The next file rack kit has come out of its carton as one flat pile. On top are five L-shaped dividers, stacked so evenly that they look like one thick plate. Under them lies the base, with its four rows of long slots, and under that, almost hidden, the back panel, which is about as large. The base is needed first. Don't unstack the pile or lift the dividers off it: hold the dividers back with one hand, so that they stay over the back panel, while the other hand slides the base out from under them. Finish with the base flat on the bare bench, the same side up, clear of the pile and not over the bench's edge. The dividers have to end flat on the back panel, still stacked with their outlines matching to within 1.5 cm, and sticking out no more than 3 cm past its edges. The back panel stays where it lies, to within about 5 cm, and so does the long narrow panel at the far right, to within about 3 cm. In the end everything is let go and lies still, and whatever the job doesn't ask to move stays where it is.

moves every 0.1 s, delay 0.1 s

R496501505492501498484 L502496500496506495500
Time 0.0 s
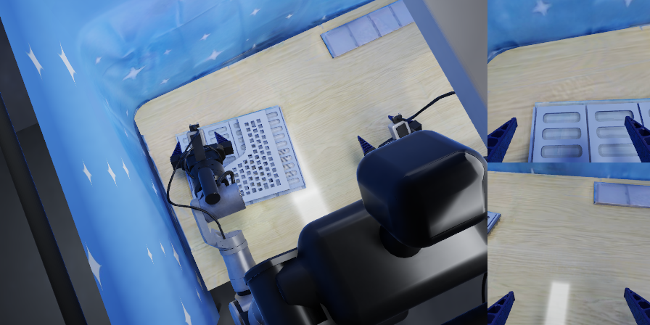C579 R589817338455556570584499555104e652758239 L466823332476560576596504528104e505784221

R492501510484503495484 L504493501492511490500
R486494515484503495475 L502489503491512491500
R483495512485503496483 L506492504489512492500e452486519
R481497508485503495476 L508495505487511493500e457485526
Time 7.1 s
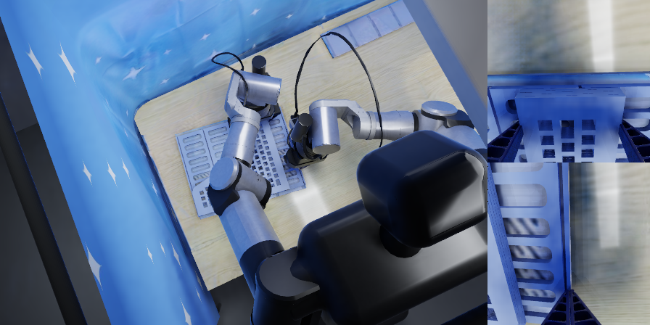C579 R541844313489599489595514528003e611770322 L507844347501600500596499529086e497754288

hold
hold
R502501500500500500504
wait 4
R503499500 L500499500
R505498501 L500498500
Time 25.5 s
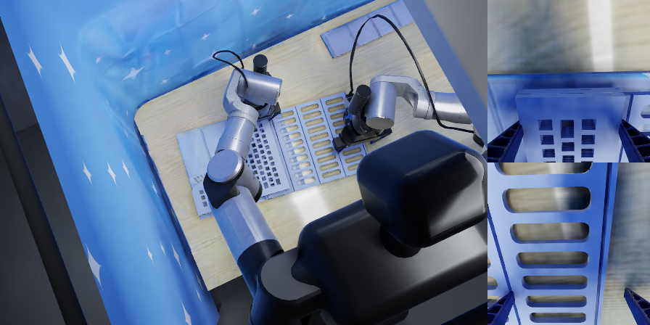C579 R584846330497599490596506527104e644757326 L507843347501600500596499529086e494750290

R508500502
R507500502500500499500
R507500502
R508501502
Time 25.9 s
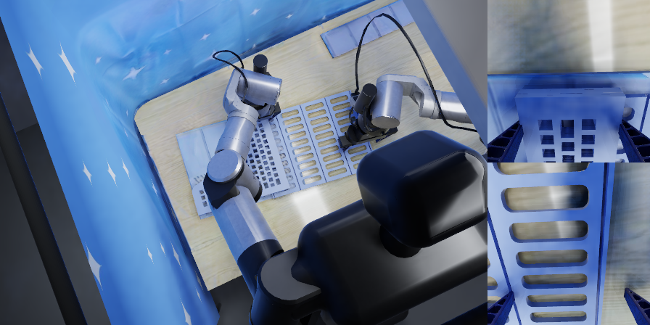C579 R588846331498600491596505528104e647756325 L507843347501600500596499529086e494750290

R507501501
R505501500
R505501500
R505500500
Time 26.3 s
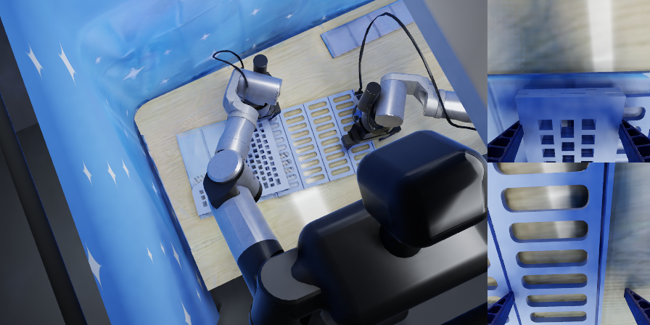C579 R589846332497600491596505528104e648755325 L507843347501600500596499529086e494750290

R506500501e502502497
R505501500e502502497
R502501500
hold
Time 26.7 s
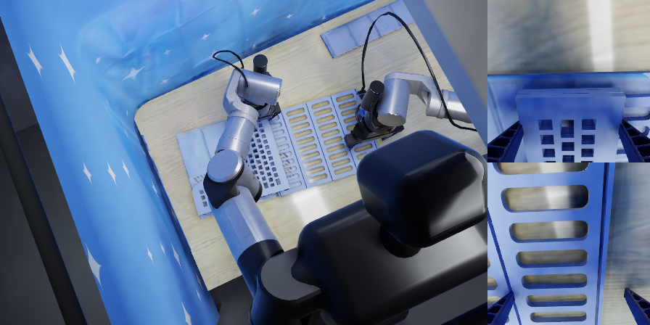C579 R591846332498600491596505528104e650755324 L507843347501600500596499529086e494750290

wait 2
R503501500
R506501501
R510500502500500499500
R512500503
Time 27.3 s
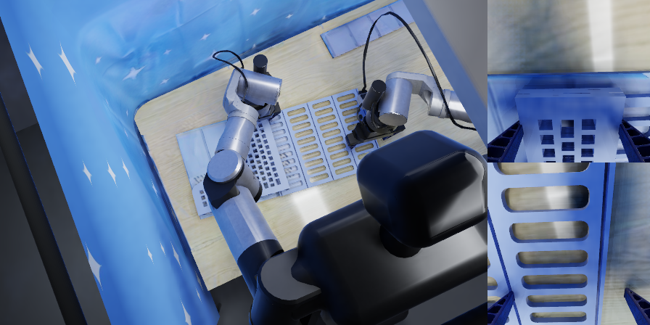C579 R593846333498600491596505528104e651754324 L507843347501600500596499529086e494750290

R514501504
R516501504500500499500
R519501505
R520501505500500498500
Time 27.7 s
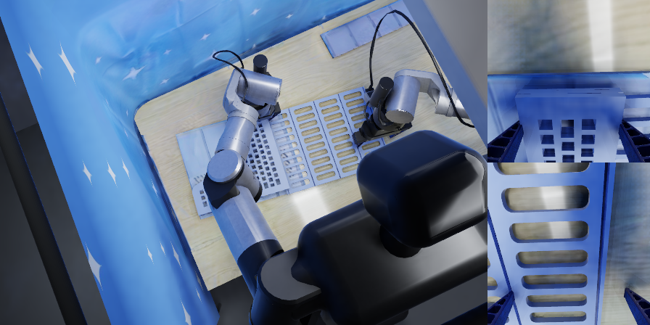C579 R599846335498600491596504528104e654751323 L507843347501600500596499529086e494750290

R520501505
R520501505
R521502505500500499500 L500501500
R521502505 L500503500
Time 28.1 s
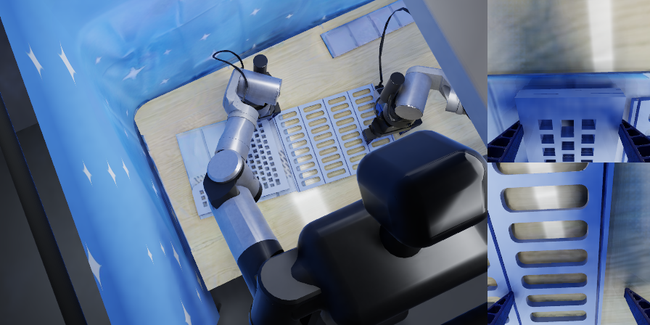C579 R606846337499600491596503529104e658748322 L506843347501600500596499529086e494750290

R521502505 L501503500
R521502505500500499500 L501503500
R500500500 L500500500
R500500500500500500500 L500500500
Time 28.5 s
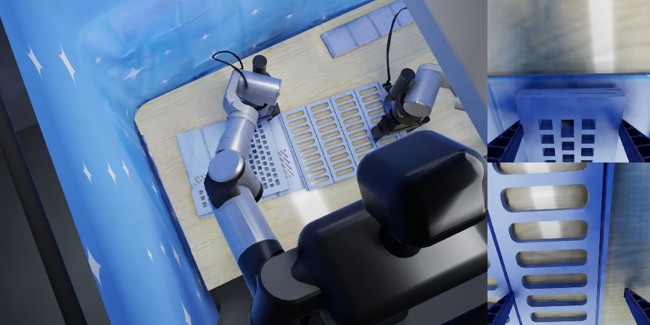C579 R612845339502600491596501528103e660746321 L506844347501600500596499529086e495750290

R495501499500498503500
R499501498
R498500498
R498500498
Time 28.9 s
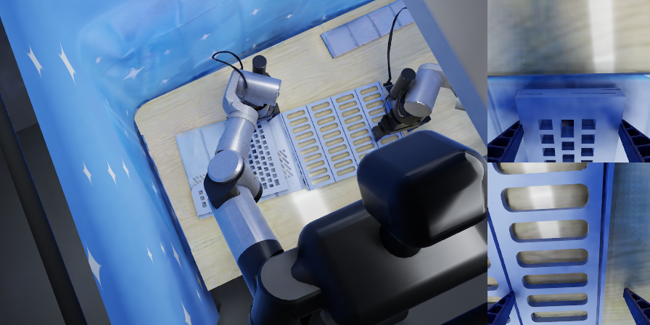C579 R611846339499600491595503530102e661746321 L506844347501600500596499529086e495750290

R498500499
R499501499
R501501500
R504501501 L501501500
R506502501
R510502503500499499500 L501502500
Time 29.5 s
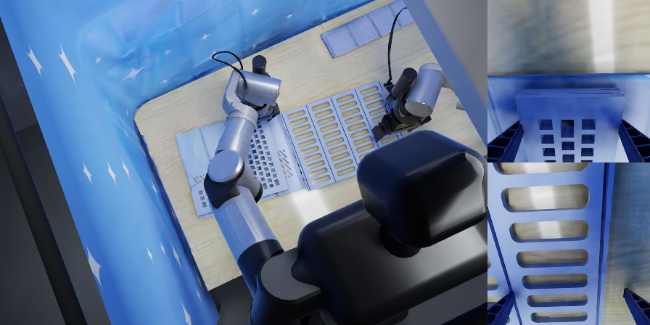C579 R612846339498600491595505530103e661745321 L506844347501600500596499528086e495750290

R513501504 L500503500
R511501503
R507501502
R508501503 L500501500
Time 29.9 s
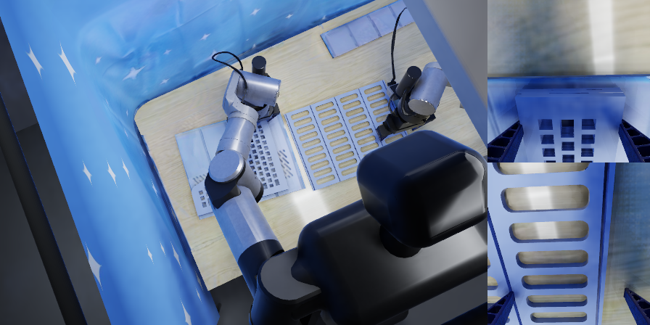C579 R615846339499600491595504532103e662744321 L506845347501600500596499529086e495751290

R509500503
R508500503500499499500 L500501500
R507501503 L500501500
R507501503 L500502500
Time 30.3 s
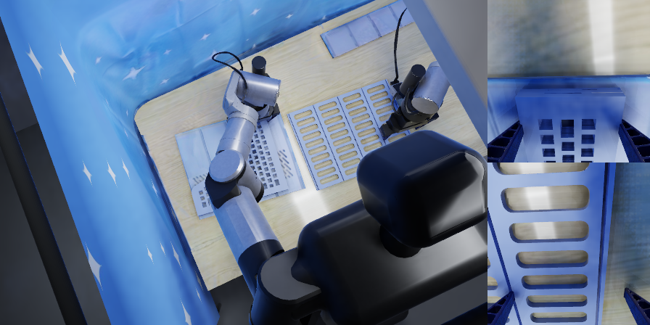C579 R618846340499600491594504533103e663743320 L506845347501600500596499529086e495751290

R507500503
R506500502
R503501501
hold
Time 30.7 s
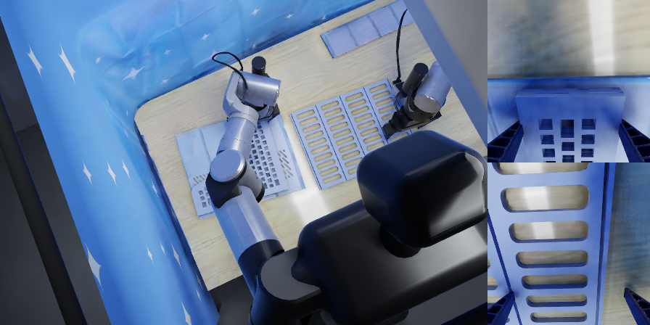C579 R619846341500600491595503533103e664742320 L506845347501600500596499529086e496751290

hold
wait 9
R500498501 L500500500500500500519
R500496501 L500500500500500500519
R499488501 L500492500500500500515
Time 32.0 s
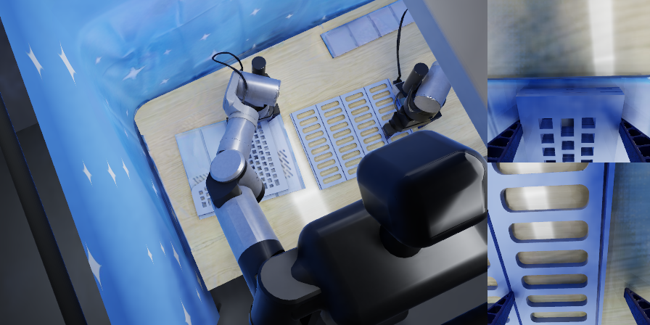C579 R620846341501600491595502532103e664741320 L506846347501600500596499529101e495750290

R497480500 L500484500
R496473502 L499474499
R497469502 L500468497
R497470503 L499467496
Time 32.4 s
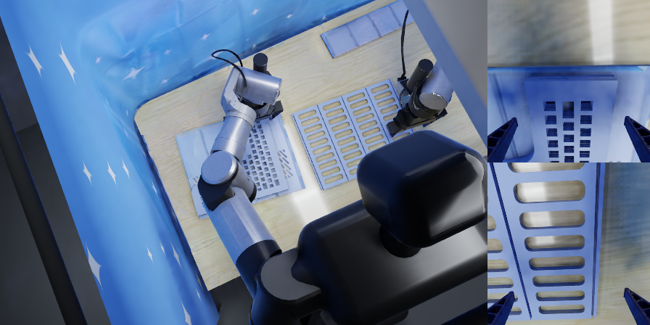C579 R621836340501600490595502532103e666736321 L506836346501600500596499529103e489749289

R496471503 L499470494
R495483502 L499482497
R496494502 L500494500
R497499501
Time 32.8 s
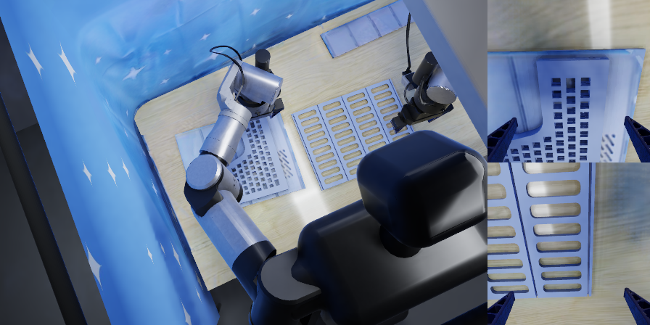C579 R621829341501600491595502532103e668730321 L506829344501600501596499528103e484746287

R497499501
R496499501
R496499501
R497499501
R498499500
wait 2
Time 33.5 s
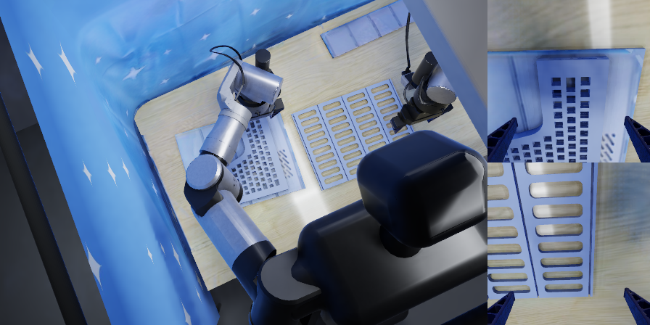C579 R620829341500600491595503532103e668730321 L506829344501600500596499528103e484746287

hold
hold
hold
hold
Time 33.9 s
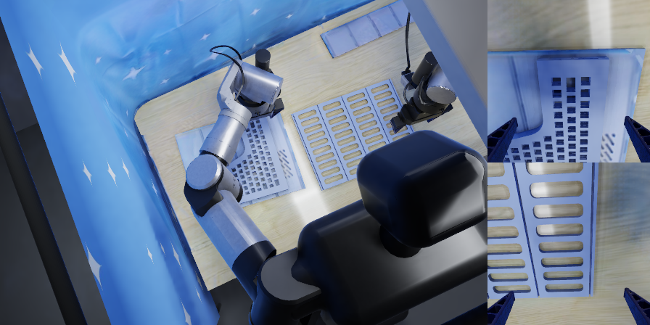C579 R620829341500600491595503532103e668730321 L506829344501600500596499528103e484746287

hold
hold
hold
hold
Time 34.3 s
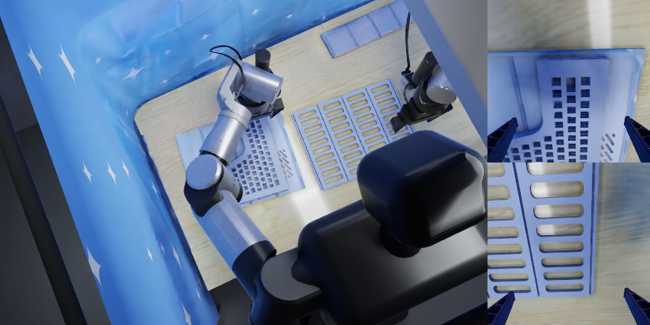C579 R620829341500600491595503532103e668730321 L506829344501600500596499528103e484746287

hold
hold
hold
hold
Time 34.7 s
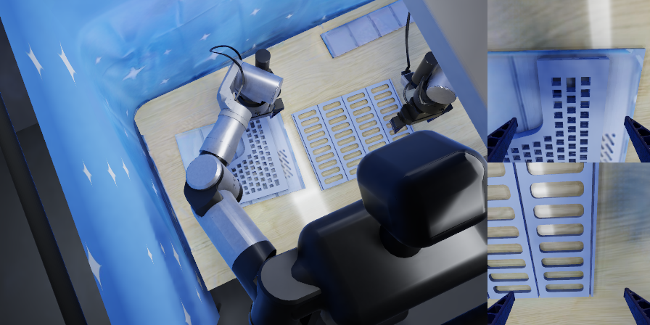C579 R620829341500600491595503532103e668730321 L506829344501600500596499528103e484746287

done
